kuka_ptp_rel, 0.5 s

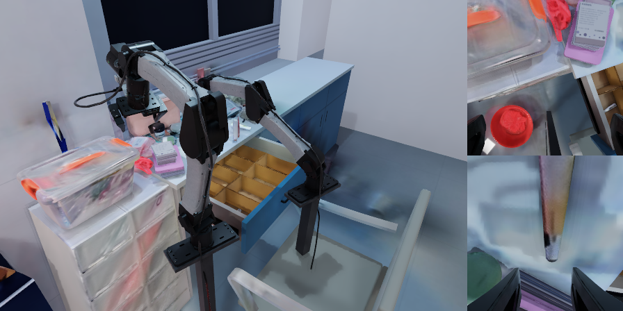R joints 18 149 146 -78 -14 85, 489 -28 70, 5 27 -96, -91 -39 -16, 43. L joints 14 77 97 -84 7 11, 271 276 308, 45 -1 -89, 1 -100 2, 98. Camera -552 489 702, 70 -47 -54, -56 -83 0

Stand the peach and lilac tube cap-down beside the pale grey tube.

R: PTP_REL {A1 0.02, A2 0.20, A3 0.24, A4 -0.28, A5 0.14, A6 0.01}
R: GRIP(43.9)
